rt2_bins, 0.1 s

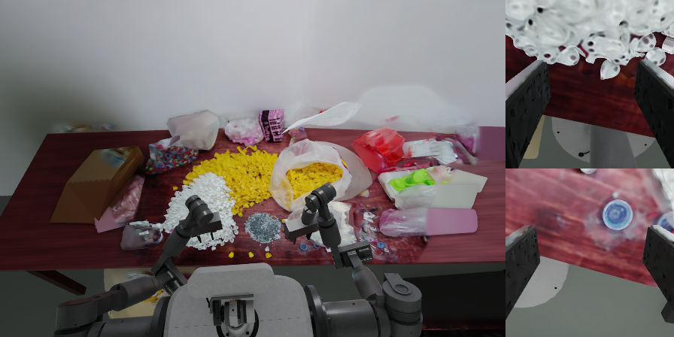R 380 -265 113, 0 0 -100, 25 -97 0, 61. L 426 160 89, -1 0 -100, 18 -98 0, 48. Camera -98 -32 1252, 62 -3 -79, -7 -100 -1

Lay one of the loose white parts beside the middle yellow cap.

0 128 128 128 128 128 129 91 126 114 119 129 128 128 135
